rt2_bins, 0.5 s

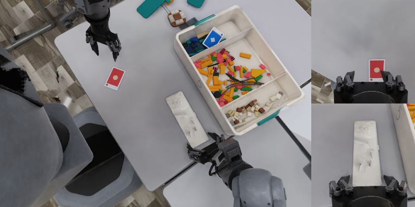R 351 -198 9, 6 50 -87, 99 -12 0, 82. L 237 206 82, -17 -12 -98, 59 -81 0, 65. Camera 200 -158 722, 13 20 -97, 84 -55 0

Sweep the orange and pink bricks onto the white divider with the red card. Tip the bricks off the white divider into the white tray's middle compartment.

0 127 120 151 128 128 128 17 128 128 128 128 128 128 68
